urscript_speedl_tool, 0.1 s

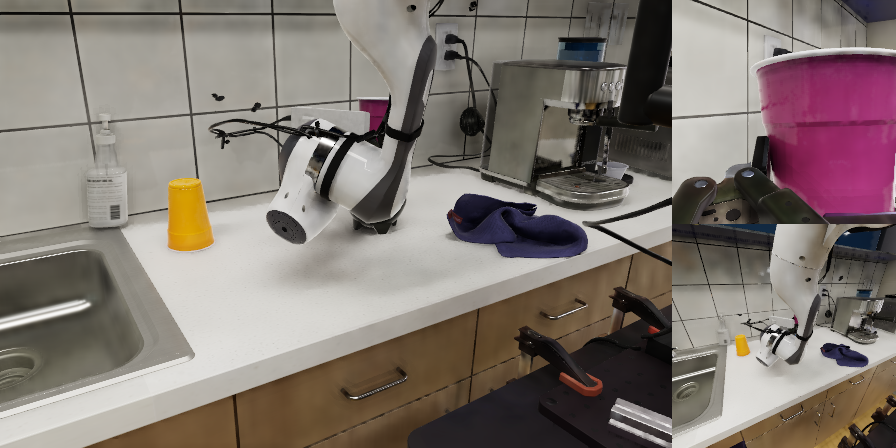R 80 177 1003, 45 -29 85, 88 -3 -47, 73. Camera 385, 0 35 94, 100 0 0

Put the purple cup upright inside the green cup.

speedl(in_tool([-0.054, -0.021, -0.005, 0.00, 0.00, 0.00]), a=5)
rq_move(41)
